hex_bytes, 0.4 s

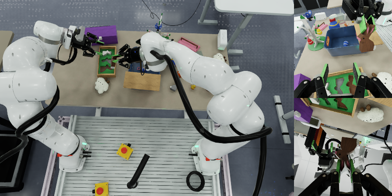R -160 918 620, -90 44 9, 2 25 -97, 24. L -251 953 713, 89 45 -1, -9 16 -98, 63. Camera 1149, 2 92 39, 100 -2 0

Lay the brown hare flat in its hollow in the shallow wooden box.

90445D8989AA6CC892FF58008008008008008004C4
